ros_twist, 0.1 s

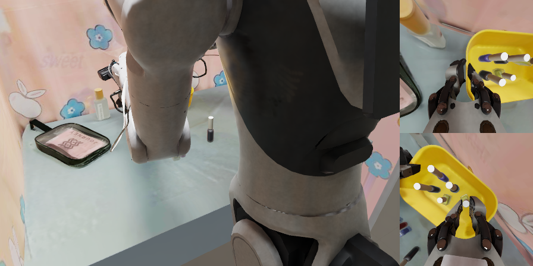R 621 -9 88, 39 48 -79, 77 -63 0, 15. L 576 152 55, 63 -4 -78, 17 -97 19, 3. Camera -340 380 582, 72 -40 -57, -48 -88 1

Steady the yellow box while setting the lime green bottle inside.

right_twist: {linear: {x: -0.001, y: 0.001, z: -0.023}, angular: {x: 0.00, y: 0.00, z: 0.00}}
right_gripper: {position: 0.000}
left_twist: {linear: {x: 0.000, y: 0.000, z: 0.000}, angular: {x: 0.00, y: 0.00, z: 0.00}}
left_gripper: {position: 0.000}
